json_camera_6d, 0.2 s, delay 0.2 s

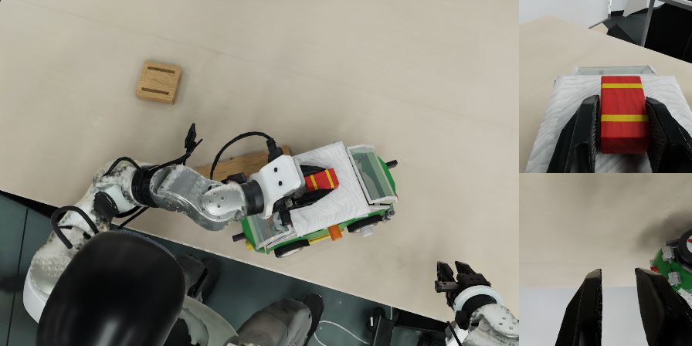R 303 146 798, -3 -38 92, -100 -2 -4, 24. L 95 13 755, 92 -21 33, 31 90 -31, 28. Camera 928, 0 -30 -95
{"right": {"position": [0.303, 0.146, 0.798], "rotation": [-0.031, 0.924, 0.382, -0.999, -0.016, -0.044], "gripper": 0.024}, "left": {"position": [0.095, 0.013, 0.755], "rotation": [0.235, -0.386, -0.892, 0.312, 0.899, -0.307], "gripper": 0.028}}

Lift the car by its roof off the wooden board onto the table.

{"right": {"position": [0.303, 0.146, 0.798], "rotation": [-0.032, 0.923, 0.382, -0.999, -0.015, -0.045], "gripper": 0.024}, "left": {"position": [0.105, 0.024, 0.772], "rotation": [0.246, -0.364, -0.898, 0.323, 0.905, -0.278], "gripper": 0.000}}
